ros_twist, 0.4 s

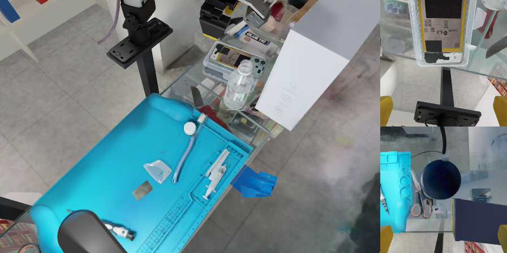R 276 -355 313, 50 0 -86, -1 -100 0, 94. L 237 385 158, -6 -2 -100, 26 -97 1, 93. Camera 493 -36 560, -29 35 -89, 76 65 1

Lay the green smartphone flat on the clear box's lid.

right_twist: {linear: {x: 0.000, y: 0.000, z: 0.000}, angular: {x: 0.00, y: 0.00, z: 0.00}}
right_gripper: {position: 0.094}
left_twist: {linear: {x: -0.005, y: -0.001, z: 0.006}, angular: {x: -0.01, y: 0.01, z: -0.01}}
left_gripper: {position: 0.094}
